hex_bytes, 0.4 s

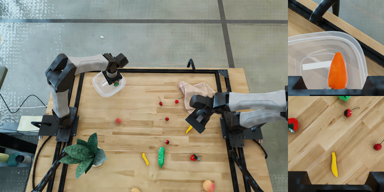R 267 962 297, -32 92 -23, -70 -7 71, 35. L -187 999 550, -18 94 30, 85 0 52, 36. Camera 1035, -1 91 42, 100 1 0

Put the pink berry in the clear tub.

80080080080080080089387D77350457385B8E084B
